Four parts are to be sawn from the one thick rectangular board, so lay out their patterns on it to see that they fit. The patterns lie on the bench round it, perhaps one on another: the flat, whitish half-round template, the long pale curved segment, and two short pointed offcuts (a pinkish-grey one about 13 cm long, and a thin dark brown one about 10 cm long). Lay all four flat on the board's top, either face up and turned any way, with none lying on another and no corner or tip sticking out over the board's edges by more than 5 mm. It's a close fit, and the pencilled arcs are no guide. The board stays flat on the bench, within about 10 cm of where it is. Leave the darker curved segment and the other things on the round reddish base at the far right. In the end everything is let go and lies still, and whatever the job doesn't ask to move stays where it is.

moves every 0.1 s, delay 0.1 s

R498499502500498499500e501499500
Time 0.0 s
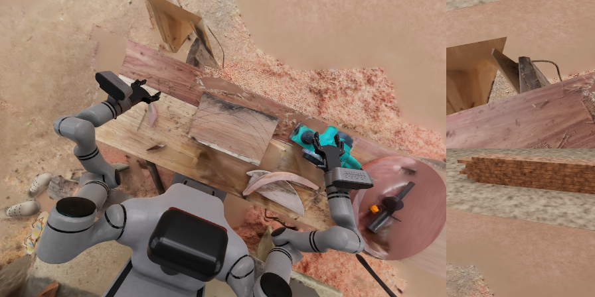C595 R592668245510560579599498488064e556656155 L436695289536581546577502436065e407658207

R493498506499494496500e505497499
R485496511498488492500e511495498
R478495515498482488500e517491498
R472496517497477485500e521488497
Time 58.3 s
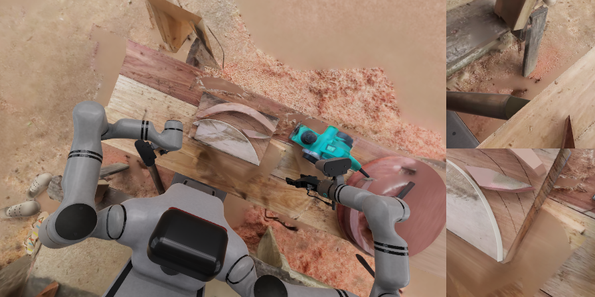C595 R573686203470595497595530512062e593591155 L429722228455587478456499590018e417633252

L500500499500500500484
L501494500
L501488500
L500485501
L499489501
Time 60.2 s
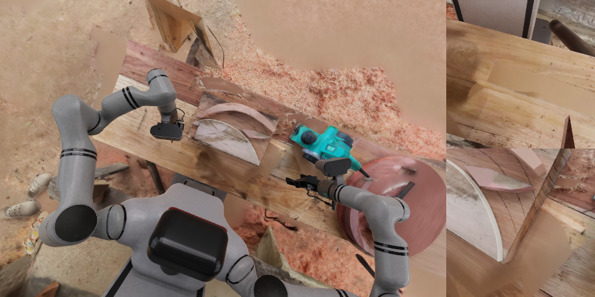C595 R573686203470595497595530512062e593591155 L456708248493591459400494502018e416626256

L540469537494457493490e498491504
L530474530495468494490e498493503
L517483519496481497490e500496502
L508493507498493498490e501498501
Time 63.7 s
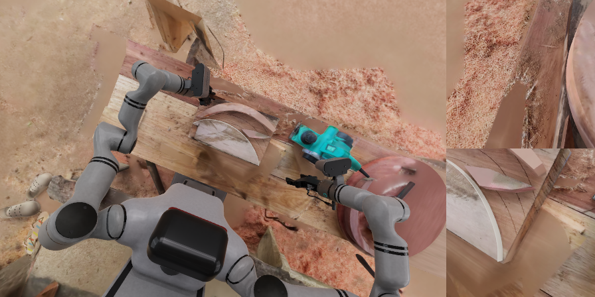C595 R573686203470595497595530512062e593591155 L495708282550586495491500400018e427646241

L498508502
L499506502
L499503501500500500515
L500501500500500500515
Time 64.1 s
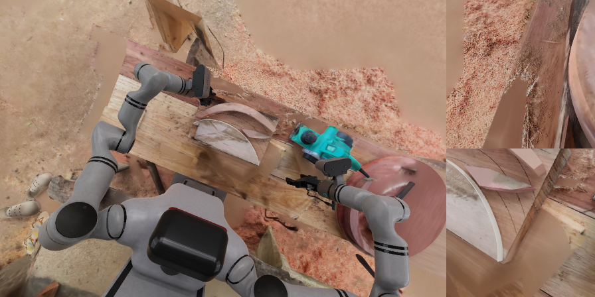C595 R573686203470595497595530512062e593591155 L495711282550587495491500400018e426645242

L500501500500500500512
hold
hold
hold
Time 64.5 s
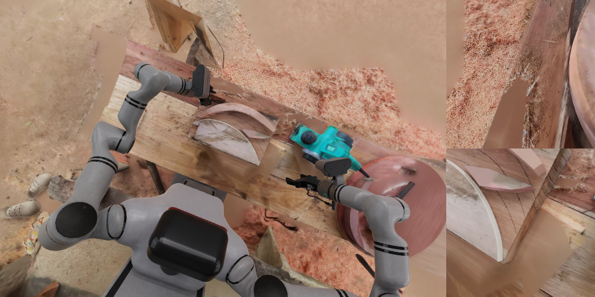C595 R573686203470595497595530512062e593591155 L495711282550586495491500400031e426645242

hold
L500494499
L500488500
L500485501
L500484502
L500489501
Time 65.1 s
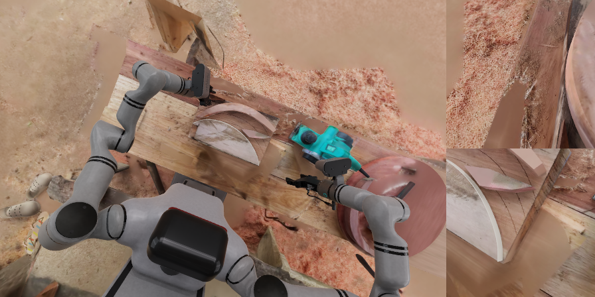C595 R573686203470595497595530512062e593591155 L495707282550587495491499400031e426645242

L500489501e494495506
L500487501e494494507
L499484503
L499484502
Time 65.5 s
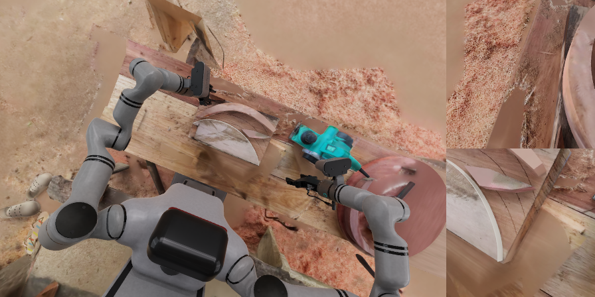C595 R573686203470595497595530512063e593591155 L495703282550587495491499400031e424643244

L500489501
L500489501501500500534
L500487501500500500534
L500490502501500500523
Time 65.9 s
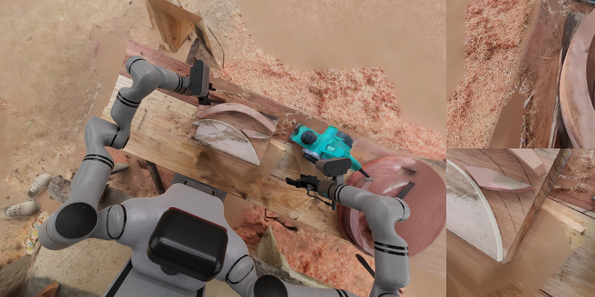C595 R573686203470595497595530512063e593591155 L495698282550587495491499400050e424642245

L500495502501500500506
hold
hold
hold
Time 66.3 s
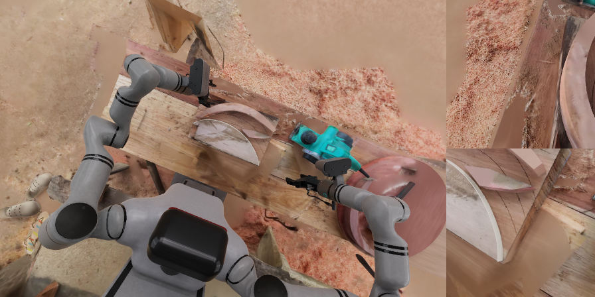C595 R573686203470595497595530512063e593591155 L495696282550586496491500400064e423642245

L489498501499500500500e493500500
L464491502498499498500e476502497
L433484501498497498500e456503491
L409481495499497499500e442502484
L403482486501500501500e440499478
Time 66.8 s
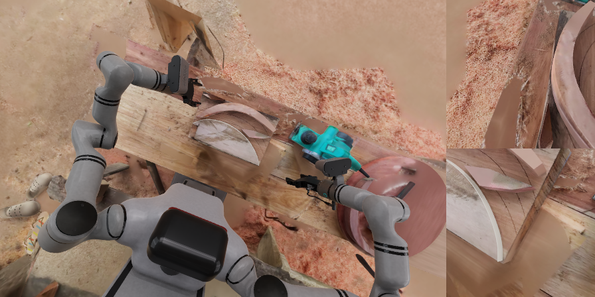C595 R573686203470595497595530512063e593591155 L477691282553585494492499400064e413642243

L414485481501501503500e449496477
L443490484501501504500e467496484
L476496492e485498492
L495499498
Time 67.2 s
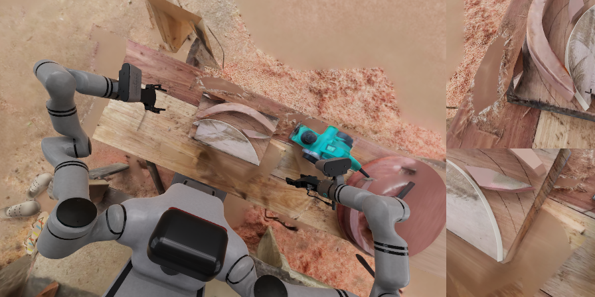C595 R573686203470595497595530512063e593591155 L449686275550587495491499400064e395641236

hold
hold
hold
hold
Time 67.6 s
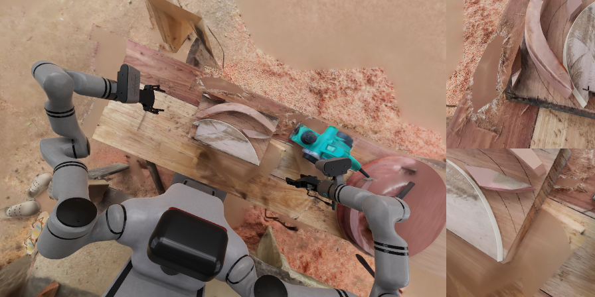C595 R573686203470595497595530512063e593591155 L448686275549587495491500400064e395641236

hold
hold
hold
hold
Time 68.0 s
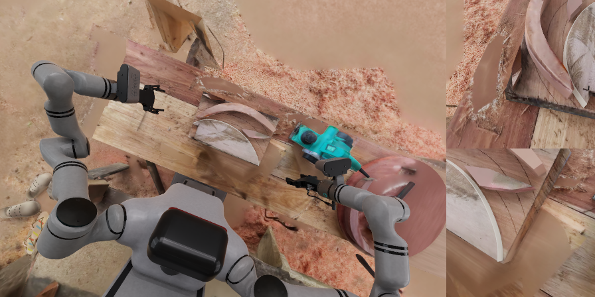C595 R573686203470595497595530512063e593591155 L448686275549587495491500400064e395641236

hold
hold
hold
hold
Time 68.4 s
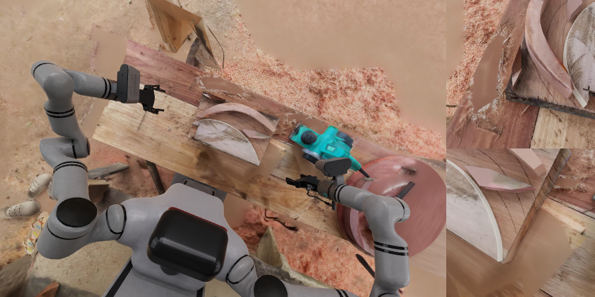C595 R573686203470595497595530512063e593591155 L448686275549587495491500400064e394641236

done
